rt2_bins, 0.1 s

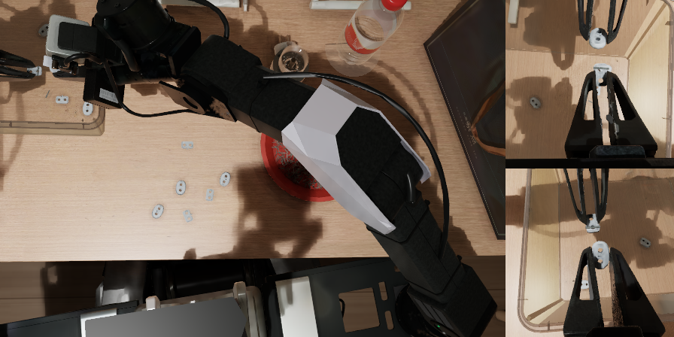R 376 135 162, 18 83 -53, 98 -21 0, 13. L 379 183 165, -4 -72 -69, -100 6 -1, 8. Camera 149 -19 850, 10 -9 -99, -14 -99 8

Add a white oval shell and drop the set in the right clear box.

0 128 130 127 128 128 128 236 128 128 128 128 128 128 247
